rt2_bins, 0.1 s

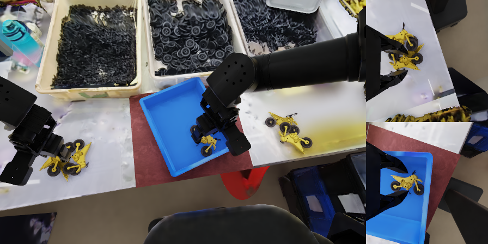R 354 -87 21, -2 7 -100, -38 92 7, 56. L 360 418 28, -5 29 -96, 38 89 25, 51. Camera 152 23 701, 36 -6 -93, -16 -99 0

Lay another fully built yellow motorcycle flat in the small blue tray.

0 128 127 141 128 128 128 107 128 126 140 128 128 128 157
